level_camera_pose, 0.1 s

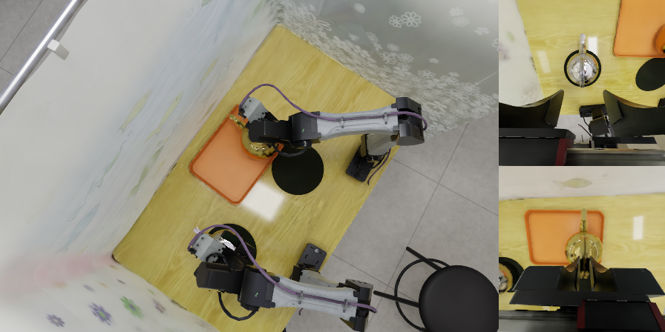R 37 1155 273, -50 78 37, 59 -1 81, 18. L -58 1094 -100, -39 87 29, 58 -1 81, 86. Camera 1315, 0 99 14, 100 0 0
R509789318450578537559499581018 L485774225461587529558499581086

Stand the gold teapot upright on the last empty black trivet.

R510778319450578537559499581000 L485773225460587529558500581087
